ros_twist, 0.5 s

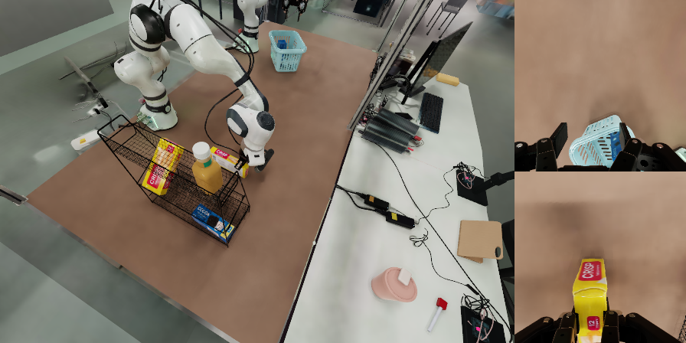R 557 -629 71, -31 3 -95, -3 -100 -2, 27. L 424 193 416, 2 4 -100, -98 -19 -3, 69. Camera 851 -1140 871, -21 53 -82, 89 46 7

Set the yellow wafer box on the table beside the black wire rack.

right_twist: {linear: {x: -0.001, y: 0.000, z: -0.001}, angular: {x: -0.01, y: 0.00, z: 0.01}}
right_gripper: {position: 0.000}
left_twist: {linear: {x: 0.000, y: 0.000, z: 0.000}, angular: {x: 0.00, y: 0.00, z: 0.00}}
left_gripper: {position: 0.068}
